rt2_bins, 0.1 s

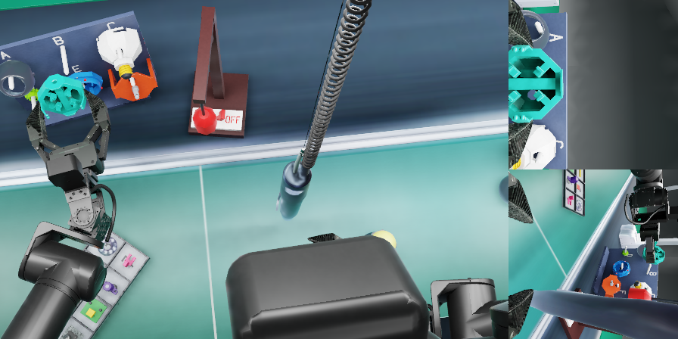R 213 -40 148, 61 71 -36, 76 -64 2, 78. L 542 353 246, 98 18 0, 18 -98 -1, 80. Camera 69 50 1217, 29 -3 -96, -11 -99 0

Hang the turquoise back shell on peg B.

0 128 124 128 125 129 127 51 129 128 128 128 128 128 75
